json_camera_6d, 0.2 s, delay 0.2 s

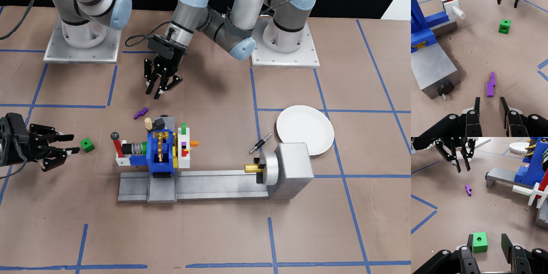R -365 19 797, 67 -7 74, 52 76 -39, 44. L -165 -138 914, -45 84 31, -82 -52 22, 28. Camera 792, 5 -49 -87
{"right": {"position": [-0.365, 0.019, 0.797], "rotation": [0.536, -0.643, -0.547, 0.515, 0.762, -0.391], "gripper": 0.044}, "left": {"position": [-0.165, -0.138, 0.914], "rotation": [-0.345, 0.159, -0.925, -0.824, -0.523, 0.218], "gripper": 0.028}}

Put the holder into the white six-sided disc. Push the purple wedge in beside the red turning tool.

{"right": {"position": [-0.373, 0.024, 0.806], "rotation": [0.525, -0.663, -0.534, 0.553, 0.742, -0.379], "gripper": 0.044}, "left": {"position": [-0.169, -0.139, 0.922], "rotation": [-0.351, 0.154, -0.924, -0.835, -0.498, 0.234], "gripper": 0.028}}
